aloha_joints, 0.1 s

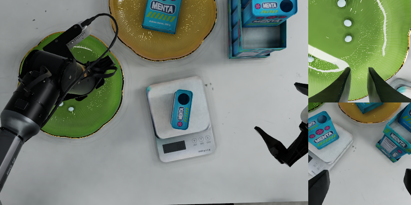R joints -17 68 -46 41 58 -81, 268 -244 196, 44 44 -78, 72 -69 2, 99. L joints -22 112 -81 -8 62 -52, 338 120 72, -3 -10 -99, 54 -84 7, 20. Camera 288 -29 805, 0 2 -100, -4 -100 -2
[-0.391, 1.949, -1.406, -0.147, 1.080, -0.901, 0.20, -0.288, 1.181, -0.799, 0.722, 1.014, -1.421, 0.99]

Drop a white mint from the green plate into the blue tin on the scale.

[-0.387, 1.982, -1.409, -0.064, 1.056, -0.838, 0.20, -0.329, 1.231, -0.752, 0.780, 1.045, -1.581, 1.00]
